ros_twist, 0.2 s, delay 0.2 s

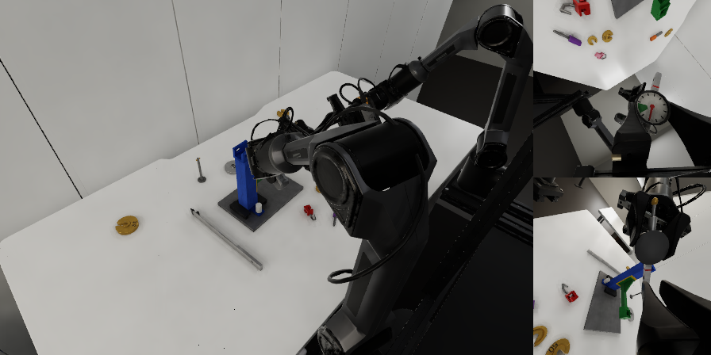R 314 -28 218, 27 94 -20, 62 -1 78, 18. L 288 30 242, 12 -88 -46, 86 -13 49, 48. Camera -30 517 686, 50 -52 -69, -72 -69 0

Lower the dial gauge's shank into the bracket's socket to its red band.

right_twist: {linear: {x: 0.025, y: -0.005, z: 0.121}, angular: {x: 0.02, y: 0.12, z: -0.15}}
right_gripper: {position: 0.023}
left_twist: {linear: {x: -0.025, y: 0.082, z: 0.012}, angular: {x: 0.52, y: -0.39, z: -0.26}}
left_gripper: {position: 0.004}
